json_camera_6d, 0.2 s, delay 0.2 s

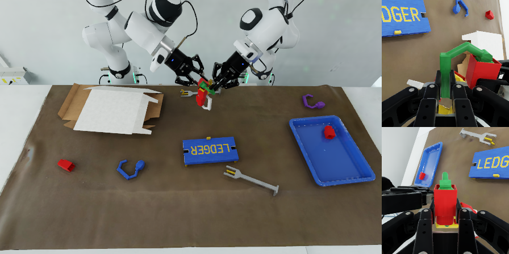R 46 -176 884, 77 56 31, -64 67 37, 32. L 90 -155 899, -65 64 40, -75 -50 -42, 14. Camera 876, 2 -58 -82
{"right": {"position": [0.046, -0.176, 0.884], "rotation": [-0.001, 0.488, -0.873, -0.642, 0.669, 0.375], "gripper": 0.032}, "left": {"position": [0.090, -0.155, 0.899], "rotation": [0.069, 0.576, -0.814, -0.754, -0.504, -0.421], "gripper": 0.014}}

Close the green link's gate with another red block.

{"right": {"position": [0.044, -0.186, 0.885], "rotation": [-0.016, 0.474, -0.881, -0.632, 0.677, 0.376], "gripper": 0.056}, "left": {"position": [0.081, -0.170, 0.902], "rotation": [0.089, 0.592, -0.801, -0.745, -0.494, -0.448], "gripper": 0.000}}
